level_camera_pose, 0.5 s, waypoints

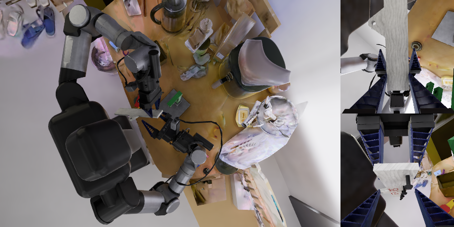R -93 1025 54, -79 -7 61, 49 53 69, 75. L -65 984 66, 4 77 -63, 49 53 69, 46. Camera 1347, 1 100 6, 100 -1 0
R477756263421493561549553569075 L484746266504577437549553569046

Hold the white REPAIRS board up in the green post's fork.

R474756266421493561548553569074 L484746266504577437549553569000
